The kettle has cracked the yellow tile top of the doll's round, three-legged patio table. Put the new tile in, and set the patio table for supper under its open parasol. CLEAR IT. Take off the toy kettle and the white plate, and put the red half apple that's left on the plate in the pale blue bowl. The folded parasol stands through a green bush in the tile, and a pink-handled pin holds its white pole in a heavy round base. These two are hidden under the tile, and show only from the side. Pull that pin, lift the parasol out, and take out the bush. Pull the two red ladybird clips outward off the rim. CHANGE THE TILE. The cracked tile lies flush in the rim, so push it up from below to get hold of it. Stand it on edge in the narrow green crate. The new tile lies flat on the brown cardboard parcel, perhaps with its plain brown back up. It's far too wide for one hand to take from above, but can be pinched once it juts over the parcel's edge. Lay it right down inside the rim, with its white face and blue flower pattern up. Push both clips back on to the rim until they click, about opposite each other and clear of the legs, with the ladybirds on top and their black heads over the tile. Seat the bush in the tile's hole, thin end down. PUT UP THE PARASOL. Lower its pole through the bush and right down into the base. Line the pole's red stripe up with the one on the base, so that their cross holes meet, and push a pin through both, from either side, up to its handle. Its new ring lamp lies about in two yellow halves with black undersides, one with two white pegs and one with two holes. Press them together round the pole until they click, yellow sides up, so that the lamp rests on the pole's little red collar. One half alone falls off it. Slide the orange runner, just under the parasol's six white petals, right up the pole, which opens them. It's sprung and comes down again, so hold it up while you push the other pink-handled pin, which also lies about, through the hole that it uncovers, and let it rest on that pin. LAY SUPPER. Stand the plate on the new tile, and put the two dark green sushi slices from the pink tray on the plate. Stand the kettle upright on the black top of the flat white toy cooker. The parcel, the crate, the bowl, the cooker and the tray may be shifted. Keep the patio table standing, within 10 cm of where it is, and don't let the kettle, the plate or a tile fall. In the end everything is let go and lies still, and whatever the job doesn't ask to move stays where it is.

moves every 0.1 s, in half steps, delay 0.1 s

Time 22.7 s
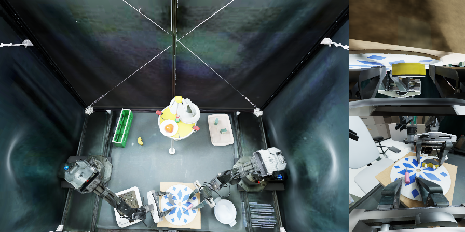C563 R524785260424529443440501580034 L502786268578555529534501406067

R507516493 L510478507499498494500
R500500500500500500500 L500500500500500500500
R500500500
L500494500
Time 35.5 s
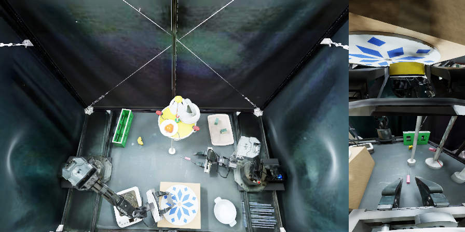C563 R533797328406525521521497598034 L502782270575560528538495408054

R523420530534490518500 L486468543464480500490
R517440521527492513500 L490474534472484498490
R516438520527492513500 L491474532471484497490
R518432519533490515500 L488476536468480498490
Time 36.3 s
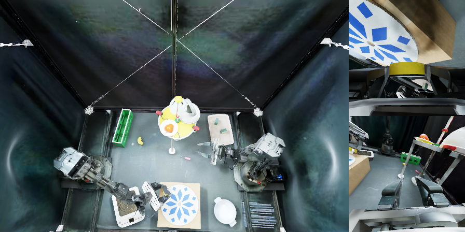C563 R538776337402504518516469594034 L496779280567571519556467424054

R509452518524496511500 L487478544460474495490
R512440525533494512500 L488484540460474495490
R516426530539494514500 L487484537459474492490
R513442523530496513500 L491486528473482494490
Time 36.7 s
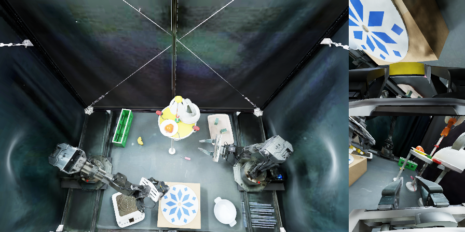C563 R540768340401496516516457589034 L493779286565575512566452443054

R512442522531494511500 L494486527473482494490
R511432524537492510500 L492490526468480493490
R509444526531496508500 L498488525474482492490
R509442530532496507500 L498490525472482491490
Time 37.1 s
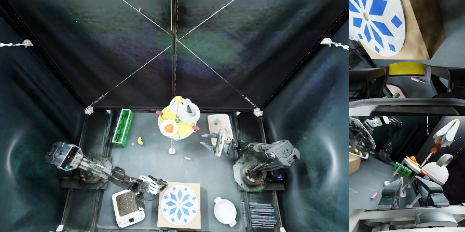C563 R542757345401488512516442580034 L491779290565576506571442459054

R509436530537492505500 L497494527469480492490
R508446527530496505500 L499490523475484491490
R506444530529496503500 L499494526475482491490
R504436534536492500500 L501496524469480489490
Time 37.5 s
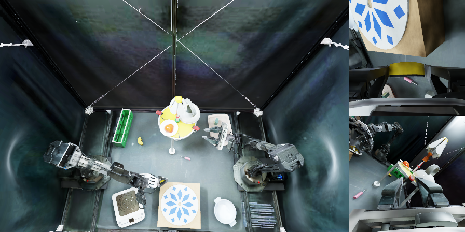C563 R544749350401484506516428568034 L490780293567575502573436476054

R505448532529496500500 L502494523475482491490
R503448538531496497500 L502500523474482492490
R498438542537494495500 L501506520469480492490
R500450536528496497500 L502504518476484493490
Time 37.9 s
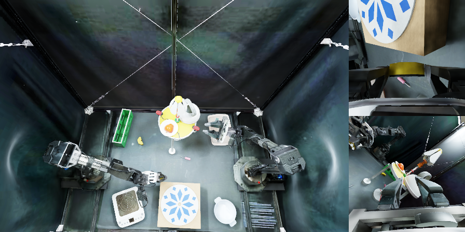C563 R544740355401485499512416554034 L490782296569572497572431494054

R498452542529498493500 L504504522474482492490
R493448550534496489500 L504508522468480491490
R495458540526498493500 L504508519476484493490
R493458546529498493500 L507508519474484492490
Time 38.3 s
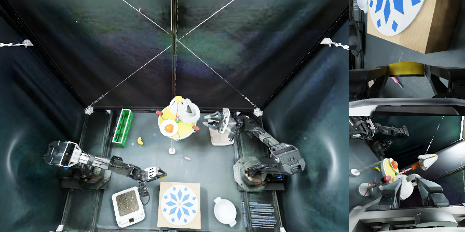C563 R543732362401491495507407537034 L490784299572569493569429513054

R487454552535498487500 L505512518468480491490
R481448562542498484500 L508514524461476491490
R473450559543498486500 L507514526459474490490
R473460552537498488500 L507512526459476490490
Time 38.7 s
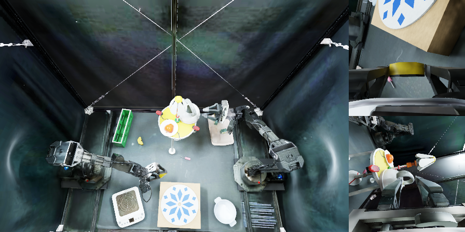C563 R540725370400500492498401517034 L491786301576564488563431535054

R474466543531498489500 L508512524461476491490
R479476524521498494500 L508512524462476489490
R485482512514498497500 L508512524462476489490
R491486506507498500500 L507514526460474488490
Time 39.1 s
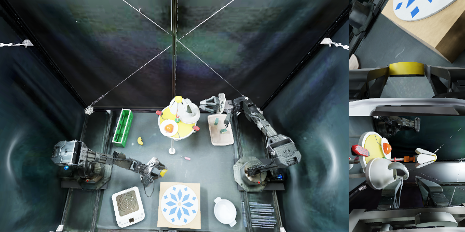C563 R537721378401508493492400502034 L492789304581557485553439559054

R494490501 L508510527460472488490
R494490498 L508510527461472486490
R494490498 L507510526464472486490
R494490498 L506510528464472486490
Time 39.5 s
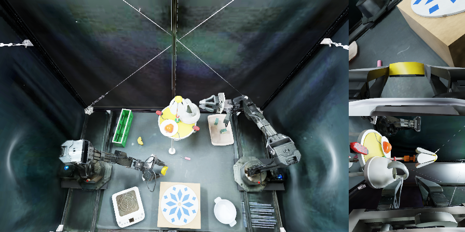C563 R537721378401508493492400501034 L493792308587548487539452579054

R494490498 L504510529464470486490
R496490499 L503510528465470484490
R497490498 L502510526467470485490
R498496499 L499510526467470485490
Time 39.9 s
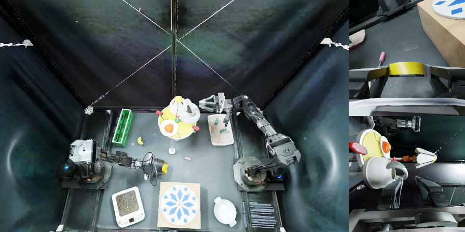C563 R536720378401508492492400500034 L494795312592539493520468593054

R498496499 L500510529468470483490
R498496499 L498510528469470482490
R498496499 L498510525471472483490
L496506517482482488490
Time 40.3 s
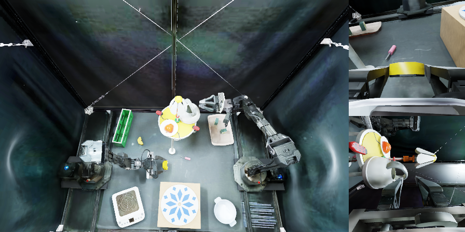C563 R536720378401508492492400500034 L494798317595530505499486599054

R498496499 L498504513486486488490
L500506514486486488490
L502506511488488489490
L502506508491490492490
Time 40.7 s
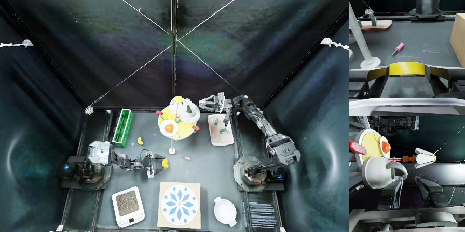C563 R536720378401508492492400500034 L494800320596525512488496599054

L504504505493494493490
L504504505496496492490
L503500502497498493490
L504498501499498494490
